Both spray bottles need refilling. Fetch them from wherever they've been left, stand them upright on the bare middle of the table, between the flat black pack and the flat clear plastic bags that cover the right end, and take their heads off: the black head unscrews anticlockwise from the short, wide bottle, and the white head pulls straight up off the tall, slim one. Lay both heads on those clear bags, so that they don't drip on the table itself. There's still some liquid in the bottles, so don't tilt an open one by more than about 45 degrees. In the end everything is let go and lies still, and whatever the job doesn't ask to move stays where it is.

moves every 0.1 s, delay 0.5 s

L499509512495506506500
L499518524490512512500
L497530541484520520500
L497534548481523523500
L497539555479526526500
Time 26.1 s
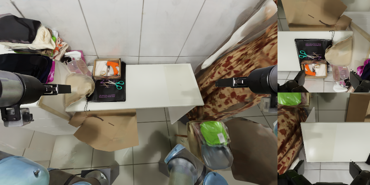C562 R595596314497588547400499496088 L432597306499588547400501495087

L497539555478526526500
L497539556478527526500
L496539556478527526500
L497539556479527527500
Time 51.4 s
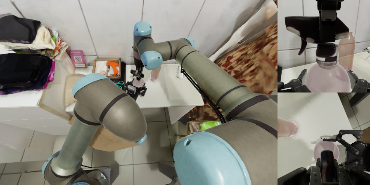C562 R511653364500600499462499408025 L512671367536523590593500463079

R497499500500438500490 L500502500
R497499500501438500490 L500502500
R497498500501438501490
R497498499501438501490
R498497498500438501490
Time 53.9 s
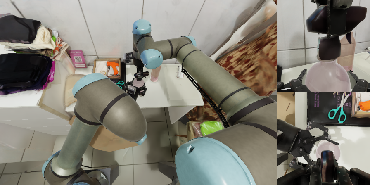C562 R510650361500600499495501600025 L512672367536523590593500463079

R530469501 L500501499500500500508
R554484501 L500501500500500500507
R574499501 L494496485
R574503501 L488492470
R575508501 L482487454
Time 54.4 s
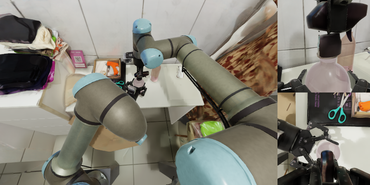C562 R511646361500600499495501600025 L512672367536523591593500463079

R574510501 L481485450
R573517501 L483486456
R572523502 L487488465
R567533501 L493493482
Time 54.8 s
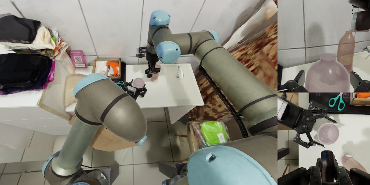C562 R530641361500600499495501600025 L511672364536523590593500463087

R564539501 L497496492
R558547500 L500498501
R556552501 L500498501
R545558500
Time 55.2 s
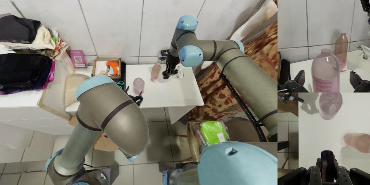C562 R557645362500600499495501600025 L505668347536523590593500463087

R537560500
R520552500
R509543500
R500529500
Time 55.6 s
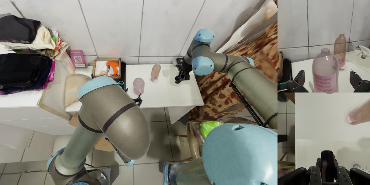C562 R580660362500600500495500600025 L503667344536523590593500463087

R500523499
R500511499500500499538
R500506499500500499538
R500501499500500500538
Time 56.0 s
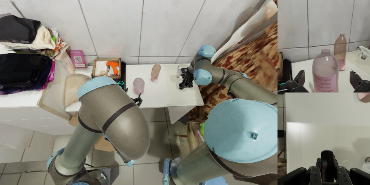C562 R591680362500600500495500600025 L503666344536523591593500463087

R500500500500500500527
R500500499500500500513
R500500499
hold
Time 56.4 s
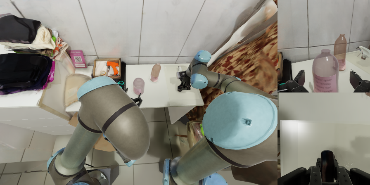C562 R592687362500600500495500600030 L503666344536523591593500463087

hold
hold
hold
hold
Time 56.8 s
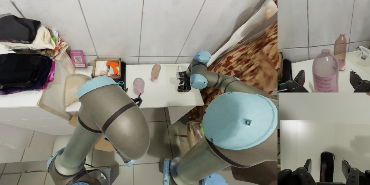C562 R592687362500600500495500600062 L503666344536523591593500463087

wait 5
R500489500
R500477500
R500460501
R500452501
R500450501
R500454500
R500464500
R500472500
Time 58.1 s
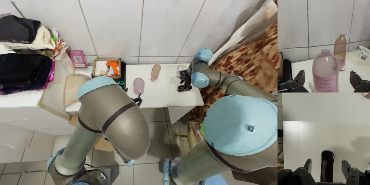C562 R591682362500600500495500600062 L503666344536523591593500463087

R500486501
R500494501
hold
hold
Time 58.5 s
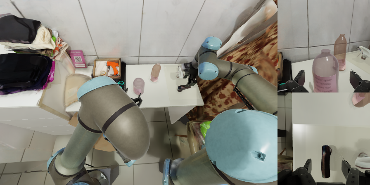C562 R591665362500600500495500600062 L503666344536523591593500463087

hold
hold
hold
hold
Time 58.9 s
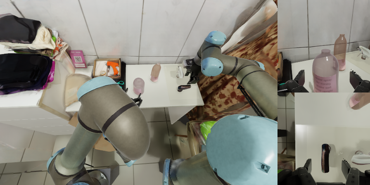C562 R592659362500600500495500600062 L503666344536523591593500463087

hold
hold
hold
hold
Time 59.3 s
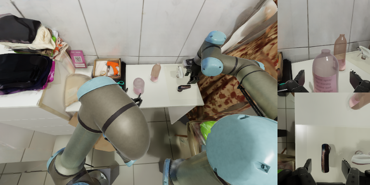C562 R592659362500600500495500600062 L503666344536523591593500463087

hold
hold
hold
hold
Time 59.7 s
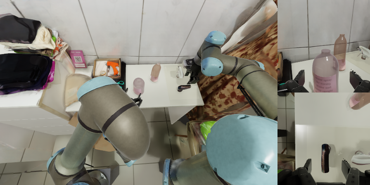C562 R591659362500600500495500600062 L503666344536523591593500463087

done
